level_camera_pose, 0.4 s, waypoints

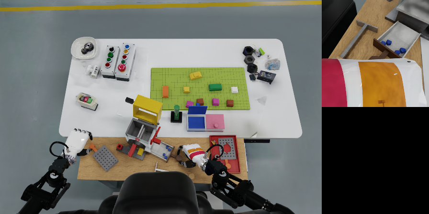R 66 1183 271, -79 60 -14, -23 -7 97, 30, tips -71 110 181, -80 169 200, -69 120 145, -87 120 134, -108 124 127. L -345 1160 330, 41 91 7, 3 -9 100, 40, tips -1 137 172, 4 200 183, 17 144 132, 32 153 122, 53 161 116. Camera 1207, -1 91 41, 100 2 0
R516796318421560486477493597030t500500500i500500500m500500500r500500500l500500500 L414790332541591507503491600040t500500500i500500500m500500500r500500500l500500500

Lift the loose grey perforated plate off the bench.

R518795317421560486477493597011t500501500i500498500 L414790332541591507503490600045t500501500
